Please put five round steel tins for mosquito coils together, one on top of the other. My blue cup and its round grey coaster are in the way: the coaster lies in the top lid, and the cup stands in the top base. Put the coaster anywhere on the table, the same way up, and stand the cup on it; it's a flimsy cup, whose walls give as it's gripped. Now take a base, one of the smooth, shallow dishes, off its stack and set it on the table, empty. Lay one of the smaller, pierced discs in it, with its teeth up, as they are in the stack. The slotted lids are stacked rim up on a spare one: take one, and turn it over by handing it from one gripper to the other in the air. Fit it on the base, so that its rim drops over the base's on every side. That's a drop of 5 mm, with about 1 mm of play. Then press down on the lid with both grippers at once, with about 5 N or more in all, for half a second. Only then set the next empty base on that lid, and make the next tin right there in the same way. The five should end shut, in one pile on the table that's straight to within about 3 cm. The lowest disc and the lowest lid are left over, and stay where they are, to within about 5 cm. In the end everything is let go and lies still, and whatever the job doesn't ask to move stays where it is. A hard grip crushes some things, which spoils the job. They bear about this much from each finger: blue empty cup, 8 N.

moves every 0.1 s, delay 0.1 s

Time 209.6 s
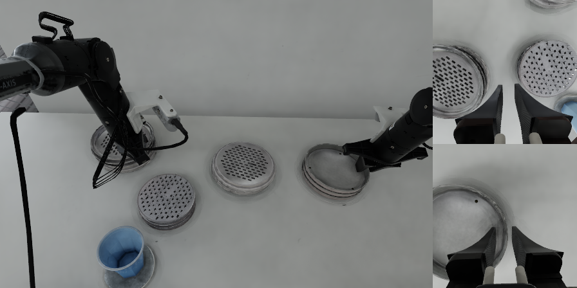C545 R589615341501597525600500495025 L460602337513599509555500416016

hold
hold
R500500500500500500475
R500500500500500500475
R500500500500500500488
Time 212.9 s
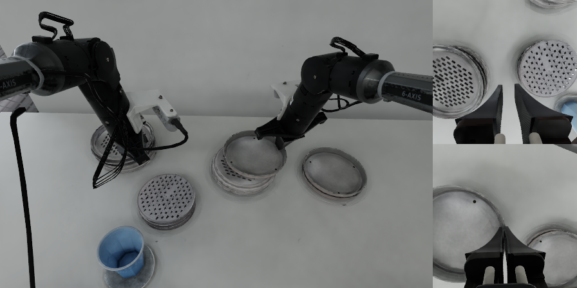C545 R538608353491597522593500536002 L460602337513599509555500416016

R487489500501496500498
R487489500501497500498
R487489500501497501498
R487488500501497501498
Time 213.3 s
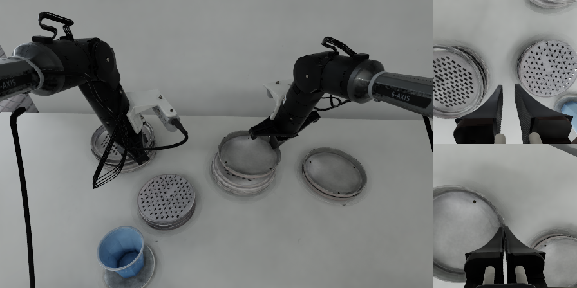C545 R535608353491597522592500538002 L460602337513599509555500416016

R490488500501497501498
R493488499
R494488498
R495488498
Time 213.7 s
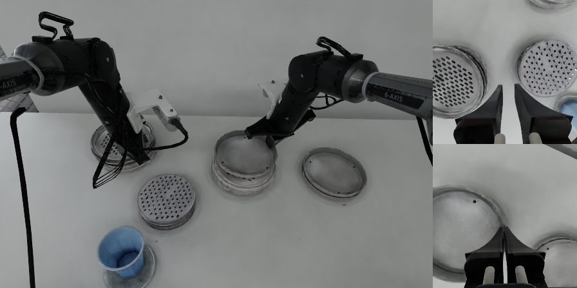C545 R534608354491597522592500540002 L460602337513599509555500416016

R495488498
R495488498
R496489499
R498491499
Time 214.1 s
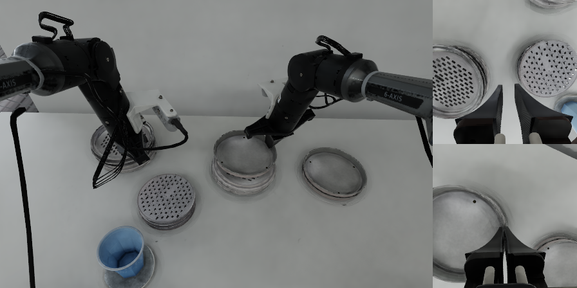C545 R533607353490597522591500541002 L460602337513599509555500416016

R499493500
R500496500
hold
hold
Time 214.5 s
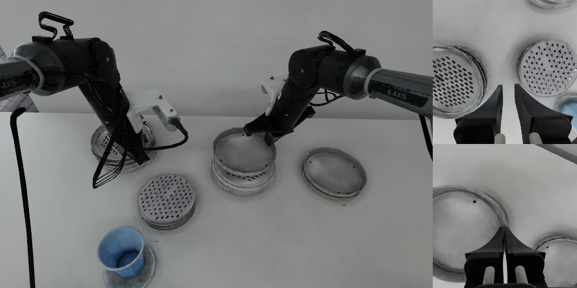C545 R532605353490597523591500541002 L460602337513599509555500416016

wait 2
R500505500
R500509501
R500511501
R499512501
R499514502
R499515502
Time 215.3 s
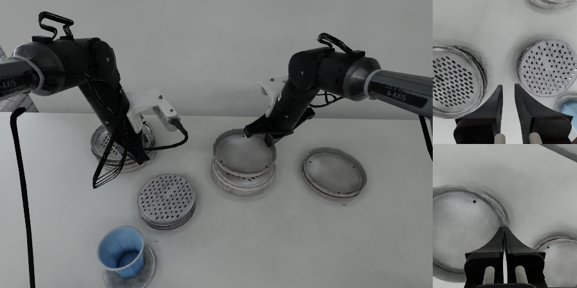C545 R532607353490597523591500541002 L460602337513599509555500416016

R499516502
R499514502
R500511502
R500508502
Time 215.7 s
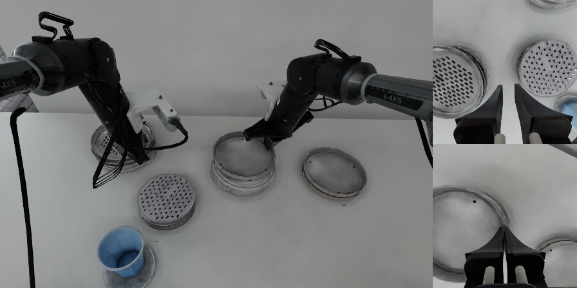C545 R532609353490597523591500541002 L460602337513599509555500416016

R499507501
R499507501
R499507501
R500506501
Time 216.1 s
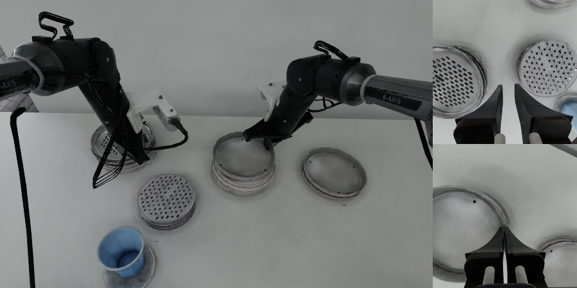C545 R532610354489597523591500541002 L460602337513599509555500416016

R500504500
hold
hold
hold
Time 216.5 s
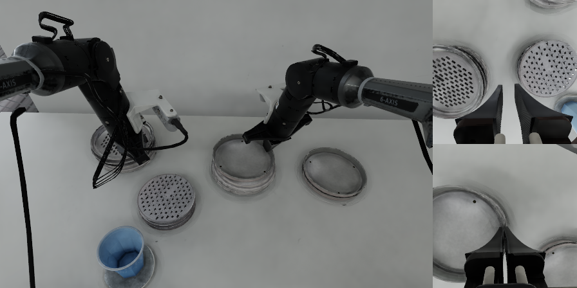C545 R532611354489597523591500541002 L460602337513599509555500416016

hold
R500500500500500500540
R500500500500500500540
R500500500500500500540
R500500500500500500534
R500500500500500500520
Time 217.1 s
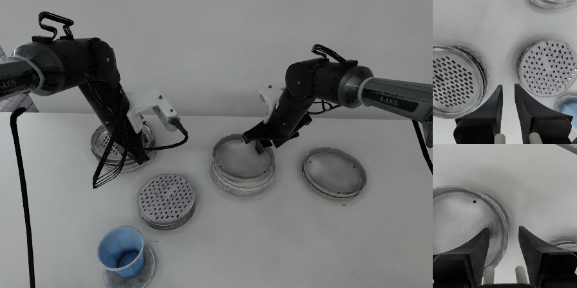C545 R532611354489597523591500541057 L460602337513599509555500416016

R500500500500500500508
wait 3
R500493500
R500486500
R496479495503496499500
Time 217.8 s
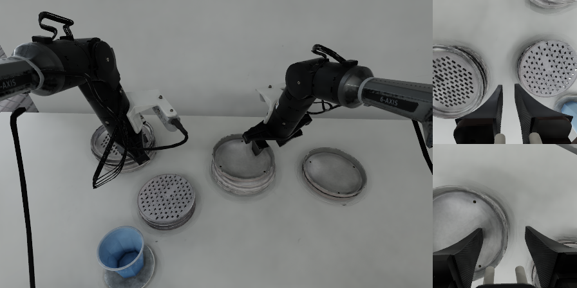C545 R532610354489597523591500541065 L460602337513599509555500416016

R491473489506492499500
R488476486509486499500
R487484486512481498500
R487492488513479498500
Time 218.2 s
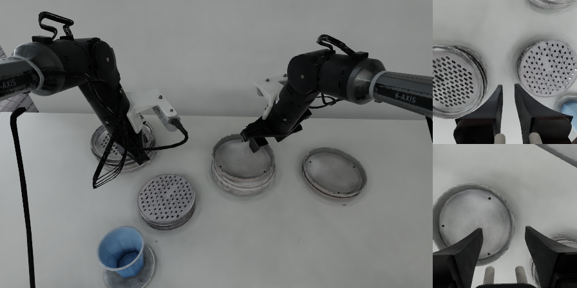C545 R528604349486595528586498552065 L460602337513599509555500416016

R486495488514479498500
R485495489515479498500
R483495489516479498500
R482495489516478498500
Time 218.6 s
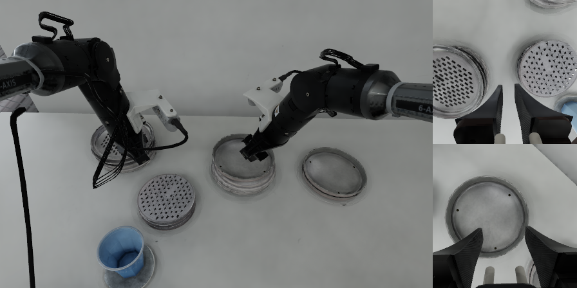C545 R524603344480591536572489569065 L460602337513599509555500416016

R482495489516478497500
R483494490517479497500
R482494490517480498500
R482494490518480498500
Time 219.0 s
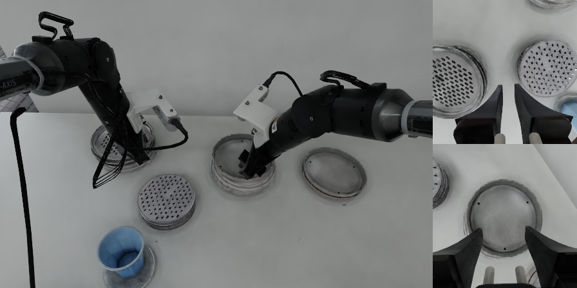C545 R518603337472585544551474582065 L460602337513599509555500416016

R481494490518480498500
R481494490519480498500
R480494490519480498500
R480494491519480498500
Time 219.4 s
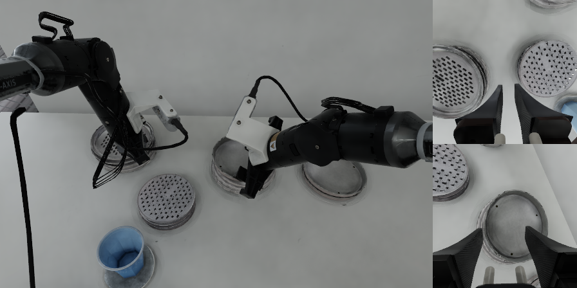C545 R514603333465579550534461586065 L460602337513599509555500416016

R479493491520481498500
R479493490520481499500
R479492489520482500500
R478492489521482500500
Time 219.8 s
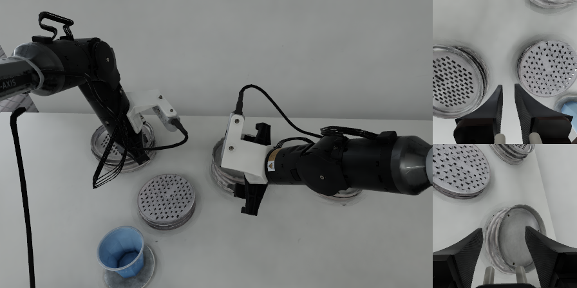C545 R509603327456572554514446583065 L460602337513599509555500416016

R478492489521482499500
R477491489522482499500
R478491489521483500500
R478490488521484501500
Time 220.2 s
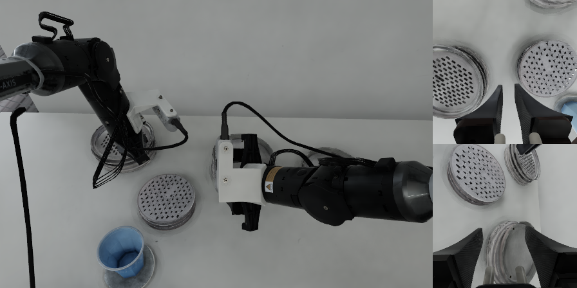C545 R504602322447563556494431572065 L460602337513599509555500416016

R477490488522484501500
R477490487523484501500
R477491487523484501500
R478493488521486501500
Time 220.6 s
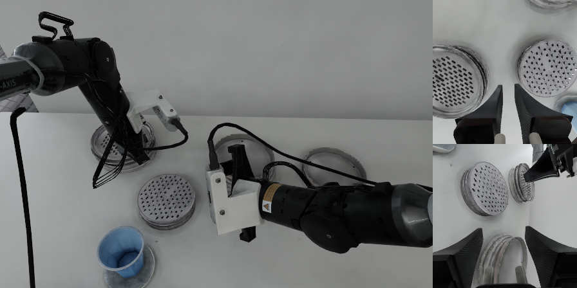C545 R498601316437552557481418553065 L460602337513599509555500416016

R480494490519488501500
R482494491517490502500
R487494496512494503500
R489495497510495503500
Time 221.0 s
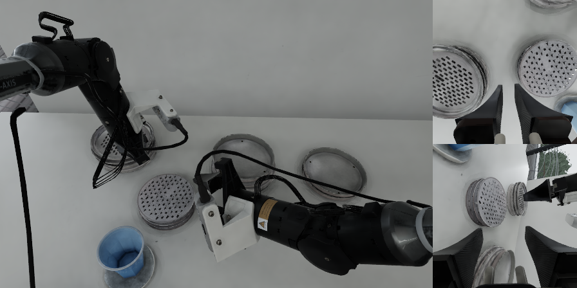C545 R494600312431545556473411537065 L460602337513599509555500416016

R489495498510495503500
R489495497510495503500
R489495497510495503500
R488494496510495503500
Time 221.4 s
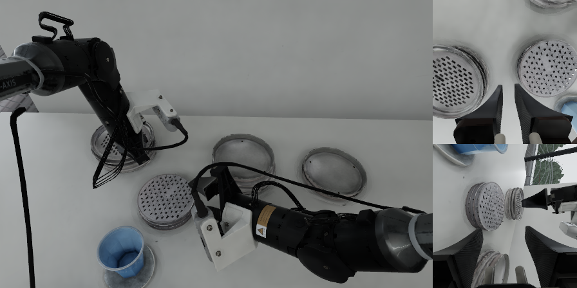C545 R492600311428541556471409529065 L460602337513599509555500416016

R489494497509496504500
R491494499507497504500
R494495501505498504500
R495495502504499504500
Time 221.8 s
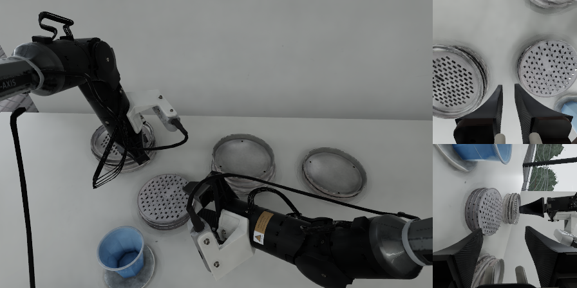C545 R491600309426538555469408523065 L460602337513599509555500416016

R495495503503500504500
R495495503503500504500
R496495503502500503500
R497495502502500503500
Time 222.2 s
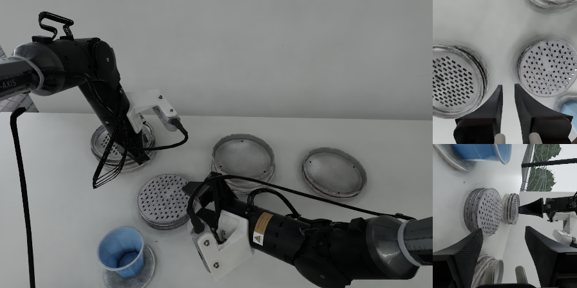C545 R490600309425536556471407522065 L460602337513599509555500416016

R497496501
R498497501
R499498501
R499498501
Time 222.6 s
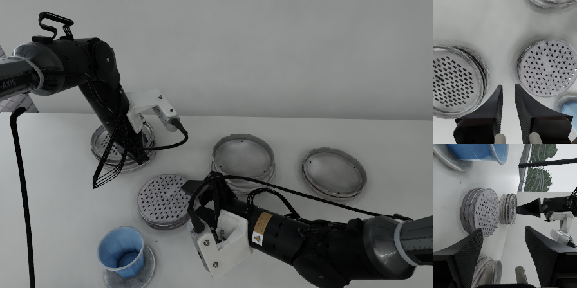C545 R490599310425535556472406521065 L460602337513599509555500416016

hold
hold
hold
hold
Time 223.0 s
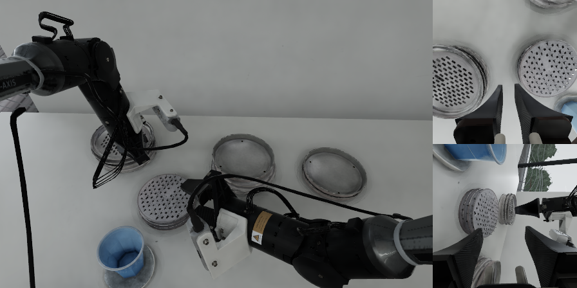C545 R489599310425534556473406520065 L460602337513599509555500416016

R496512504 L500515501
R492523508 L500530502
R491525508 L500536502
R494521506 L501535499
R498516504 L501529498
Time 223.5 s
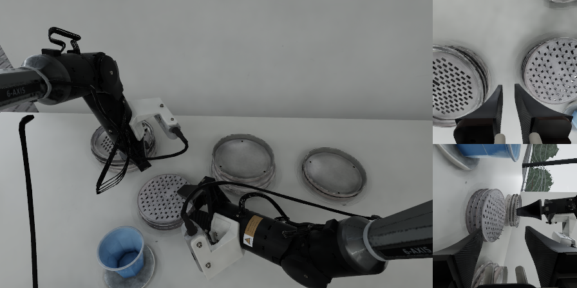C545 R487607311425536556472407521065 L459610338512599510554502416016

R500508502 L501519498
R500502502 L501511498
R501498502 L506507493
R501498502 L511506490
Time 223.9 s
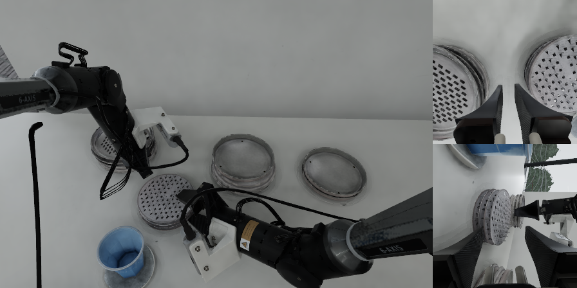C545 R487610312425535556472406521065 L459614338512599511554502416016

R501498501 L515506487
R501498501 L516503486
R501498501 L515501487
L513501489
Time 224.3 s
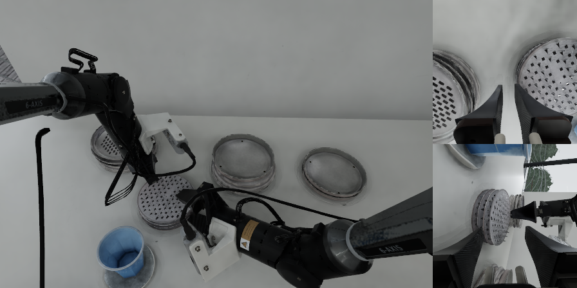C545 R487609312425534556473406521065 L464615335512599510553502415016

L511502490
L507502492
L506502492
L506502492
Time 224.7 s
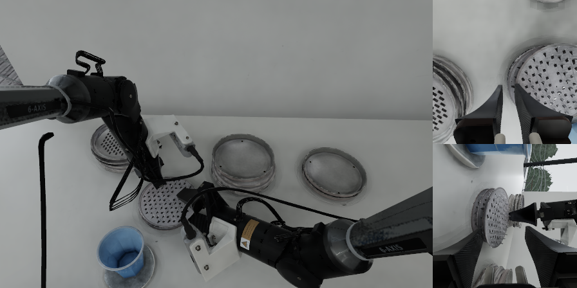C545 R487609312425534556473406521065 L466614333513599510554501416016

L507502492
L507502491
L504502493
L502503495
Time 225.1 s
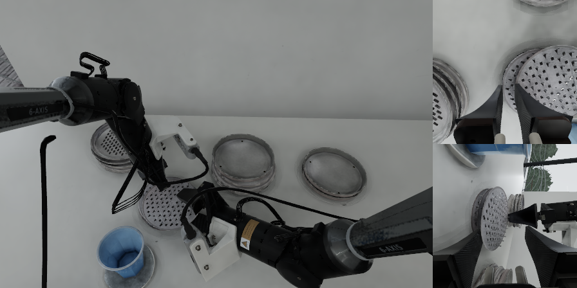C545 R487609312425534556473406521065 L469614331513599510554501416016

L500503496
L500503496
L500503496
L500503496
L500502497
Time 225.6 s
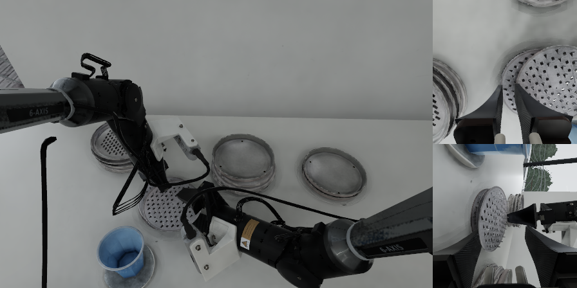C545 R487609312425534556473406521065 L469615331513599510554501416016

L500501498
hold
hold
hold
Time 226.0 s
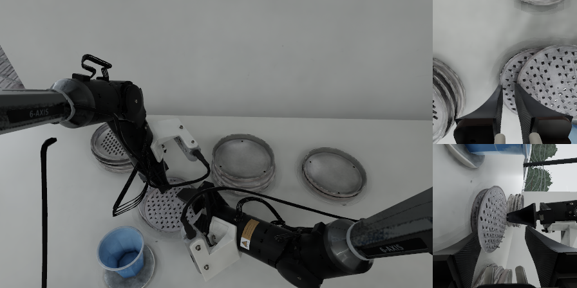C545 R487609312425534556473406521065 L469615331513599509554501416016

R502499499500499499460 L497489502
R503497498500499499460 L493478504
R504495497500500499460 L485469509499498500500
R504497496499500499468 L478463513499496500500
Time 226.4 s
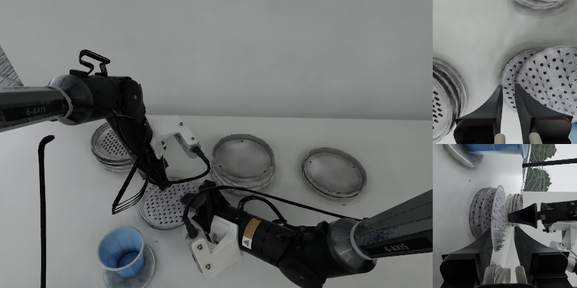C545 R487607312424533556474406519015 L467609332513599510555501417016

R503500497499500499480 L479470512500496500500
R503503496498500498490 L477481512500490500500
R504503496498500498490 L475490513500484500500
R504494498498500498490 L472495515500479500500
